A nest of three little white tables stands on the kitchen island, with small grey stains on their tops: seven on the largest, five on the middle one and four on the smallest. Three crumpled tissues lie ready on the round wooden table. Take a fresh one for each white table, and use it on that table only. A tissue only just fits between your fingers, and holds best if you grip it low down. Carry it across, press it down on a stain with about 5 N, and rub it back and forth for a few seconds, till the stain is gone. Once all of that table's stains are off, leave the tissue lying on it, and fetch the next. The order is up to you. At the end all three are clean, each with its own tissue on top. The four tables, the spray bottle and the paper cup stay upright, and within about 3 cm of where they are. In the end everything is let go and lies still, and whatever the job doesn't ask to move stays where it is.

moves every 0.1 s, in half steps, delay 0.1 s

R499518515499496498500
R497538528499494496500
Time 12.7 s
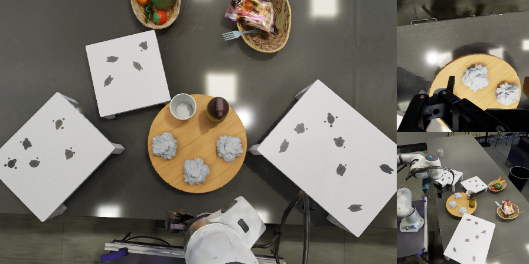C585 R496659219489599503402489516087e489591099

R494572557499486490500
R489602580497480486500
R489618592494476483500
R491626598494474481500
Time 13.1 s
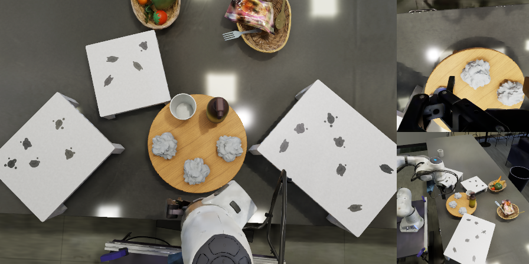C585 R494671228494600503401493510087e490586108

R492606585493480485500
R494584571494484489500
R499546547496490495500
R500514532499492496500
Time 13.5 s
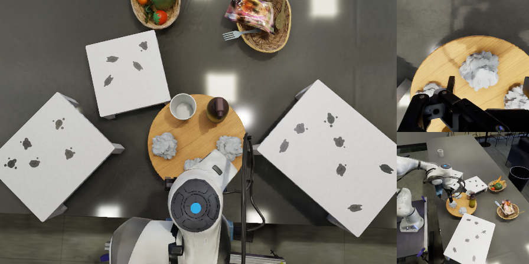C585 R493687238499600499400499503087e491579124

R501494521501494497500
R501486516503496497500
R502486512503496497500
R501490510503496497500
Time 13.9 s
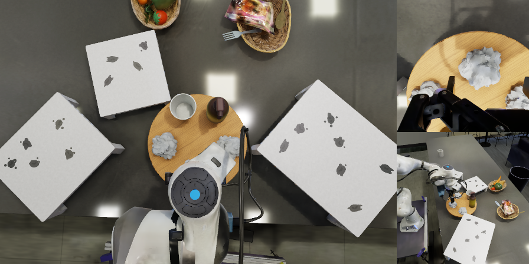C585 R493687239499600499400499502087e491578128

R501492508
R499496504
hold
hold
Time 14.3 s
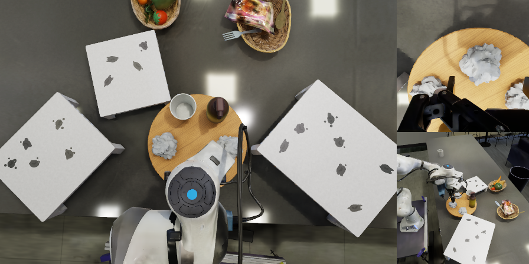C585 R493686240500600500400500500087e491578128

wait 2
R502524499
R503546501
R502574499
R502596499
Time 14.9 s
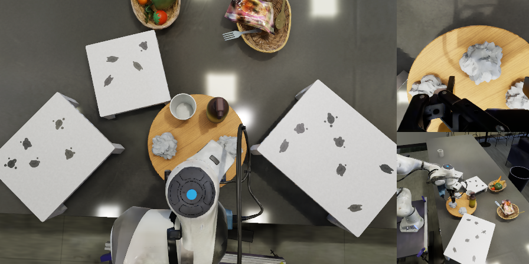C585 R493689241500600501400500500087e491577130

R501598497
R501592496
R501582496
R501572496
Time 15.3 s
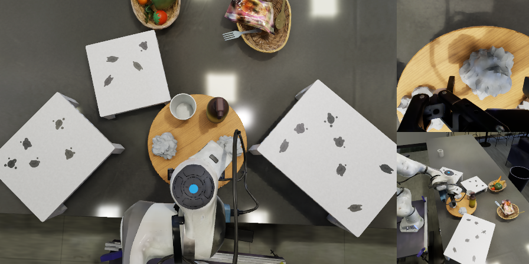C585 R494702241500600501400500500087e491576138

R501550496
R500532494
R500516494
R500508494
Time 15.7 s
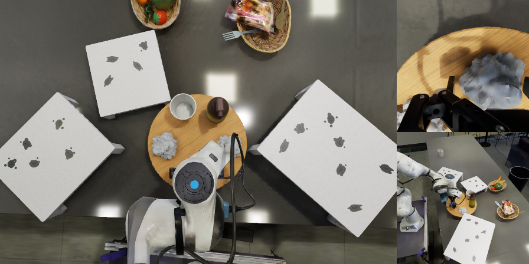C585 R494708242500600500400500500087e492576143

R500504494
R500504494
R500504494
R500504494
R501502496
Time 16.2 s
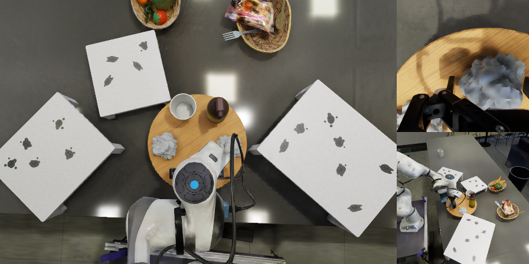C585 R494709241500600500400500500087e492576143

hold
hold
hold
hold
R500498500500500500460
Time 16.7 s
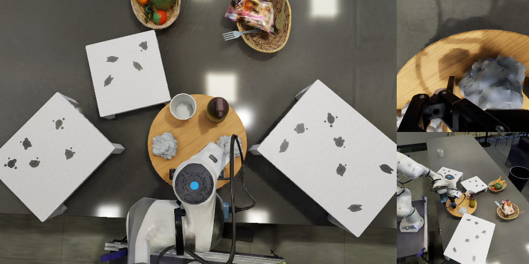C585 R494709241500600500400500500087e492576143

R500498500500500500460
R500498500500500500460
R500500500500500500460
R499500498500500500460
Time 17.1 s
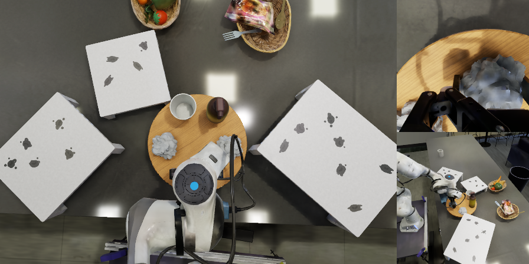C585 R494709241500600500400500500076e492576143

R499500498500500500460
R501474497
R504448499
R537410490498508501490
R568380484498516501490
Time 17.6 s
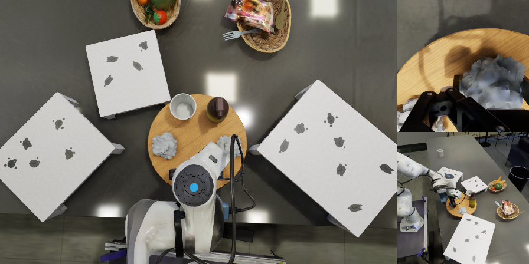C585 R494705241500600501400500500076e491576139

R616378474498528501490
R649388467498534501490
R671412458498536501490
R677432456496538501490
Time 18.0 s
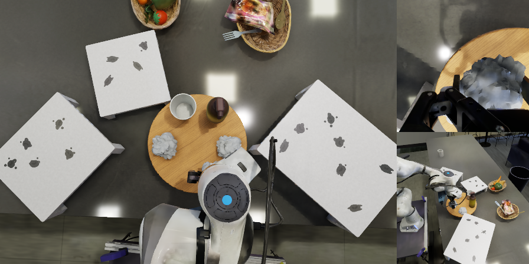C585 R513688237501600502401500516076e490578128

R679450455496536501490
R682462458494536502490
R683470460494536502490
R685476461492536503490
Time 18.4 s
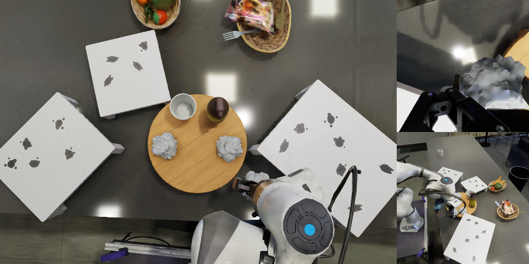C585 R540681230501600504407500536076e489579126

R690484462492536503490
R692490463491536503490
R697498464491536503490
R699504465491538503490
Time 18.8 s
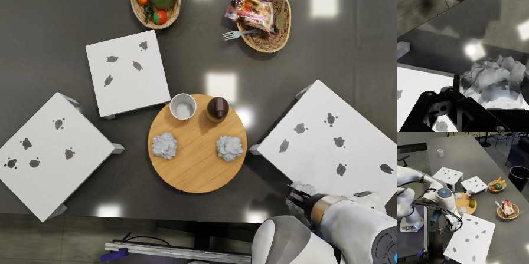C585 R566678223501600504416499554076e493577132

R692522468491532503490
R683536473491528503490
R637554488493516504490
R599566501495508504490
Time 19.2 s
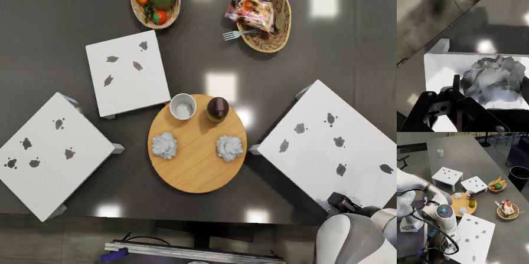C585 R591681216502600502425500566076e500576144

R558564510497504503490
R536556513
R523534511
R520518508
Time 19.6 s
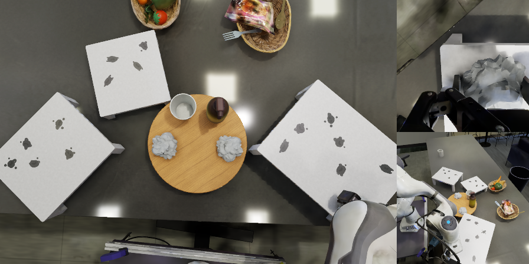C585 R596689217501600500426501567076e506577152

R517518507
R517516507
R516516505
R516516505
R515516506
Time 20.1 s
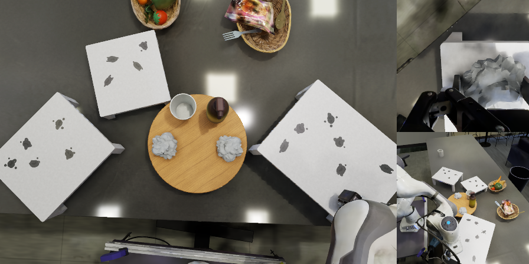C585 R597689217501600501426500567076e506577152

R514516504
R509516503
R509516501
R507516502
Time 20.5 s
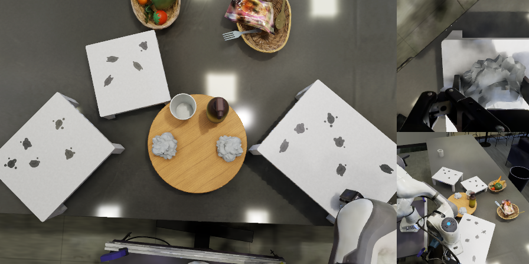C585 R598689217501600501426500568076e506577153

R507516502
R507516502
R505516503
R505516503
R505516503
R504516501
R504516501
R503516501
R503516501
R503516501
R503514501
R515516476
R529516448
R509516457
R484516472
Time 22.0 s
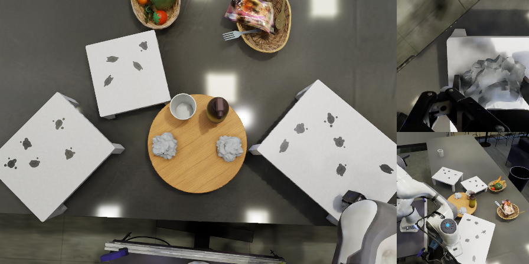C585 R600689215501600502426500568076e507577153

R461518511
R446516541
R460516549
R476516548
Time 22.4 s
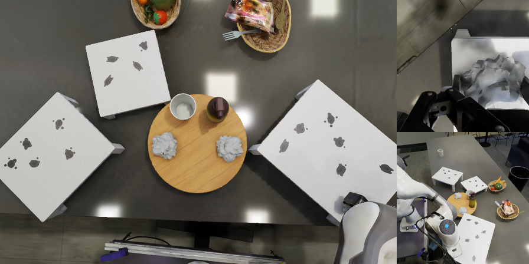C585 R598689218501600502426500567076e507577153

R506518511
R532518477
R530516452
R525516430
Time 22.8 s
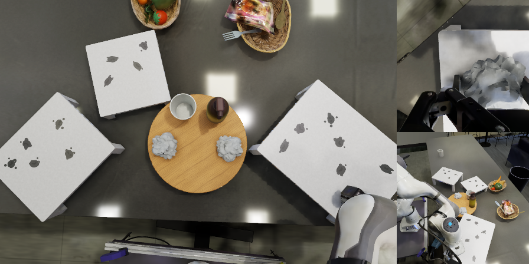C585 R600689219501600502426499567076e507577154

R497518446
R466518469
R448516507
R436516536494498502490
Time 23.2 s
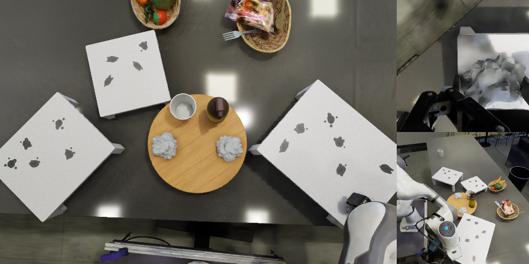C585 R601689216501600502426499568076e508577154

R449516542495500504490
R469518540494500502490
R500518500494502502490
R527516468494504502490
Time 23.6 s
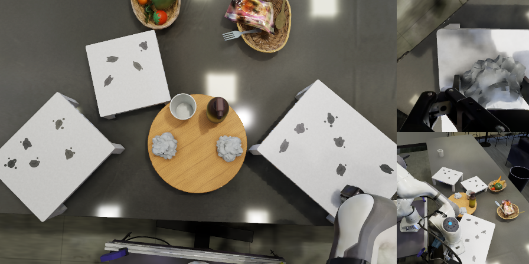C585 R598689221501600502425500566076e507577155

R528516444495504504490
R523516425495502504490
R496516442495502504490
R464516468495500504490
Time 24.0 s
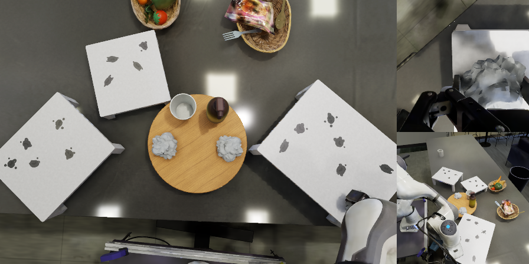C585 R602689216502600502426500568076e508577154

R444516508495500504490
R432516537495500504490
R449516542495500504490
R467516540494500502490
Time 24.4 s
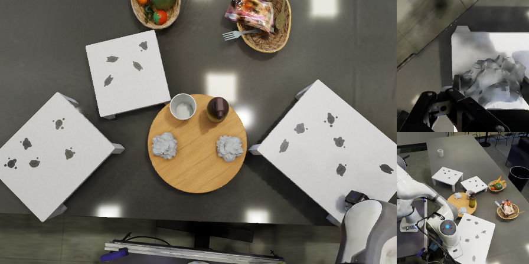C585 R599689219501600502426499567076e507577154

R500518500494502502490
R527516466495504504490
R540512495495504504490
R552510529495502504490
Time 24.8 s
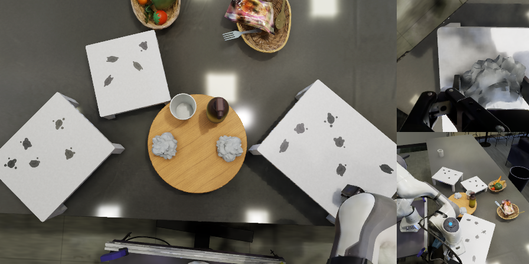C585 R600689220501600503426499567076e508578157

R557512563492502503490
R556512587492500503490
R553512602493498504490
R549512610493498504490
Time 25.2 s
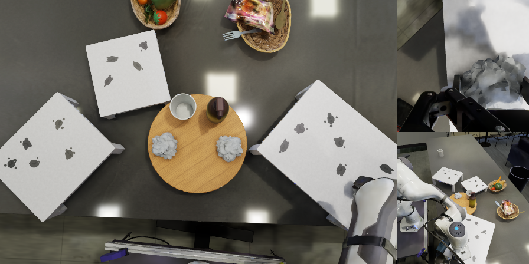C585 R608689229502600503426500568076e513581166

R550514612493498504490
R551518614493500504490
R537520561495500504490
R522520509495500504490
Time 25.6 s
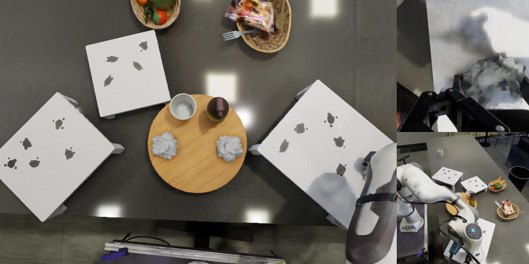C585 R615689244502600502426500567076e519586176

R531518466496500506490
R547518440496500506490
R557518449495502504490
R554520467493502504490
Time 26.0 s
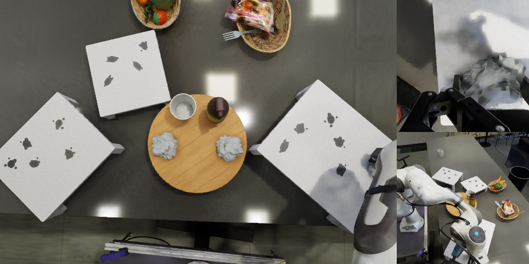C585 R620688241502600503426500567076e521588179

R522520509493500504490
R492518545493500504490
R477518537495500504490
R463518527
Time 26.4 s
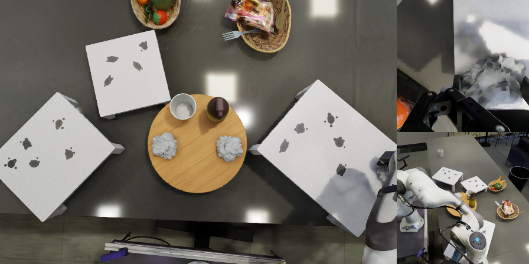C585 R623689242502600502425500566076e523589180

R463518515495502504490
R467518509495504504490
R470518506495504504490
R472518503495504504490
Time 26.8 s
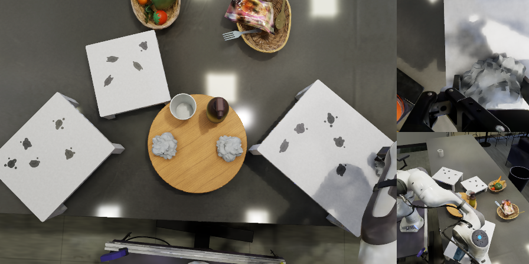C585 R622689244502600502425500566076e523590181

R473518501495504504490
R473518501495504504490
R473518501495506504490
R473518501495506504490
R475518500495504504490
R475518500495504504490
R475518500495504504490
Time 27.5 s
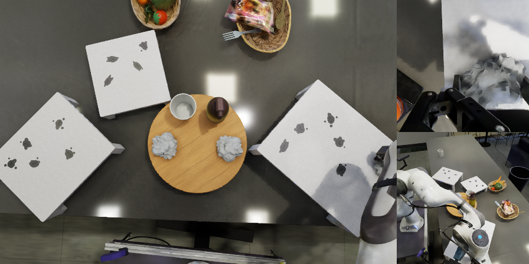C585 R622689244502600502425500566076e523590181

R475518500495504504490
R474518498495504504490
R474518498495504504490
R474518498495504504490
R467516490495504504490
R460516482495504504490
R480516460495504504490
R501516439495504504490
R512516448495504504490
R523516461495504504490
R501516496495502504490
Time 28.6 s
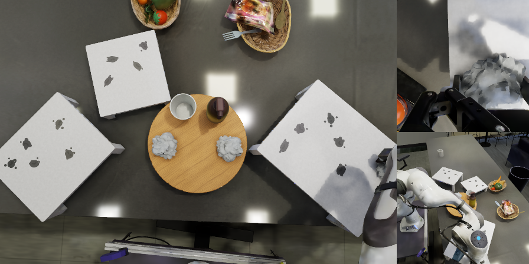C585 R624689241502600502426500567076e523590181

R481516532495500504490
R459516541495500504490
R439516546495500504490
R443516513495502504490
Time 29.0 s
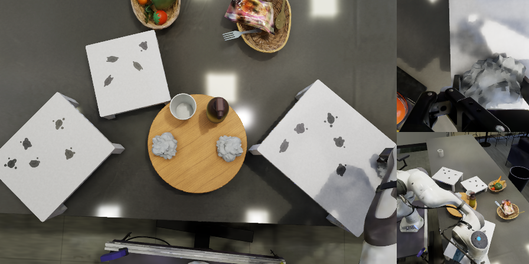C585 R622689245502600502425500566076e523590181

R455516479495504504490
R486516446495504504490
R508516423495504504490
R521516436493504504490
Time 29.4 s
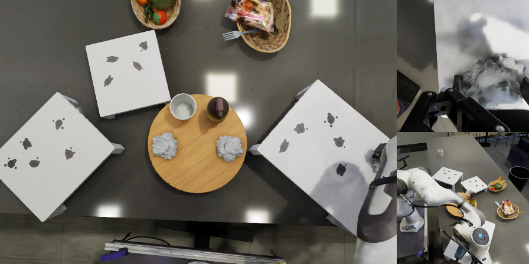C585 R621689245502600503426500567076e523590181

R527516453493502504490
R501516496493500504490
R480516534493500504490
R441514537493500504490
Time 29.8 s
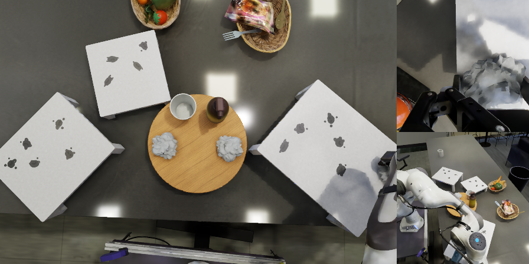C585 R624689241502600502426500567076e523589180

R406510534495500504490
R375512523495502504490
R355512506495502504490
R341512492495504504490
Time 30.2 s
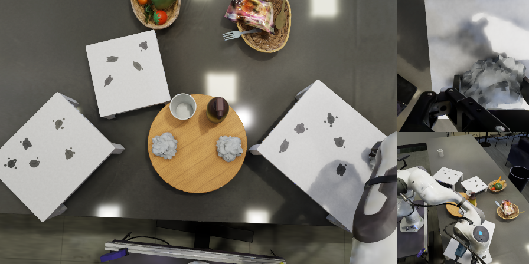C585 R615689248502600502425500566076e520588179

R338512482495502504490
R336514477495502504490
R338516476495502504490
R379516452495502504490
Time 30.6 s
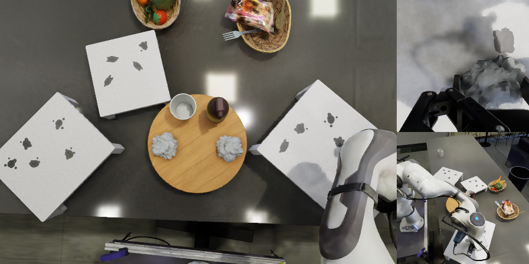C585 R597688250502600502425500567076e513583173

R415518429495502504490
R469518413494502502490
R506518405494504502490
R523518429492502503490
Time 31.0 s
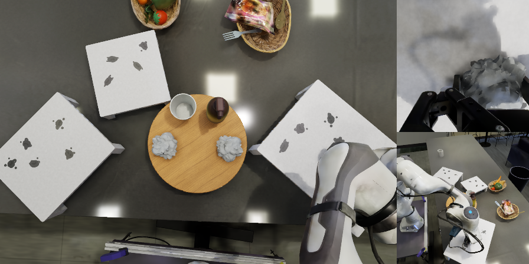C585 R591688245501600503426498567076e509580167

R529518454492500501490
R500518494492500501490
R475516527492500501490
R452516533492500501490
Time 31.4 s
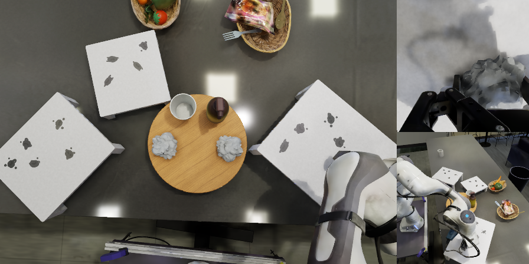C585 R594689242501600503426498567076e510580166

R432516535492500501490
R442516504492500503490
R460516469492502503490
R495516441492502503490
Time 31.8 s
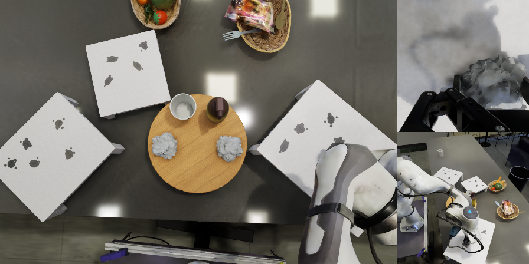C585 R590689246501600503425499567076e509580166

R518516422492502503490
R529516435492502503490
R533516453492500503490
R502516493492500503490
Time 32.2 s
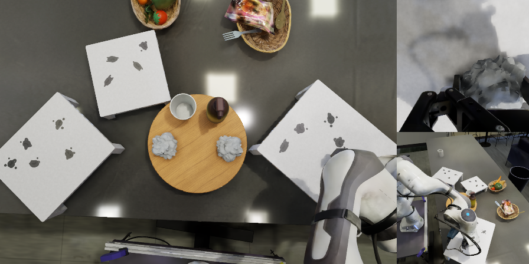C585 R594689242501600503426499567076e509580166

R473516528492500503490
R451516535494500502490
R430516536494500502490
R449516506492502503490
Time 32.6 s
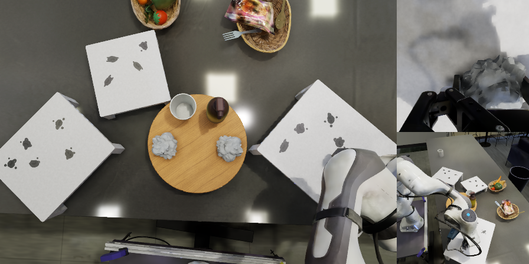C585 R592689245501600503425499567076e510580166

R476516472492502503490
R485516463492502503490
R485516463492502503490
R485516463492502503490
R485516463492502503490
R485516463492502503490
R485516463492502503490
R485516463492502503490
R485516463492502503490
R485516463492502503490
R485516463492502503490
R485516463492502503490
R485516463492502503490
R485516463492502503490
R500500500500500500490
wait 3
R506508462496502501490
R515516425492502503490
R525516435492502503490
